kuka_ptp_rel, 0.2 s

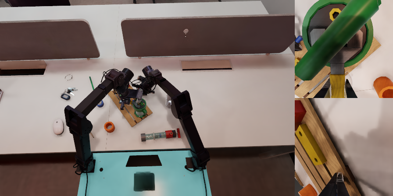R joints 28 143 127 -58 -34 30, 429 35 24, -11 60 -79, 0 -80 -60, 0. L joints -32 112 106 -79 7 68, 322 78 134, -3 -17 -99, -98 17 0, 18. Camera -112 -27 968, 48 0 -88, -3 -100 -1

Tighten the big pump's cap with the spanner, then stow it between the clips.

L: PTP_REL {A1 0.27, A2 2.00, A3 2.88, A4 -1.84, A5 0.22, A6 4.30}
L: GRIP(0.0)
